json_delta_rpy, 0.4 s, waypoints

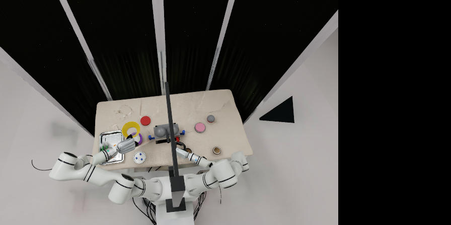R 335 -66 64, 87 3 -49, -4 100 0, 18, tips -15 91 116, -33 108 146, -43 76 115, -55 77 96, -72 81 90. L 312 254 218, 50 0 -87, 0 -100 0, 38, tips 11 84 123, 31 116 153, 28 82 89, 43 83 79, 60 85 70. Camera -151 24 1340, 51 -3 -86, -9 -100 -2

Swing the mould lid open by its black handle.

{"right": {"position": {"x": -3.7, "y": 0.4, "z": -2.9}, "rotation": {"roll": 0.1, "pitch": 0.3, "yaw": 0.5}, "grip": 0.40, "thumb": {"thumb_x": -2.4, "thumb_y": -3.6, "thumb_z": 7.2}, "index": {"index_x": -0.5, "index_y": 9.1, "index_z": 2.8}}, "left": {"position": {"x": 0.1, "y": 0.0, "z": 0.1}, "grip": 0.42, "thumb": {"thumb_x": -0.1, "thumb_y": 0.1, "thumb_z": -0.2}, "index": {"index_x": 0.0, "index_y": -0.6, "index_z": -0.1}}}
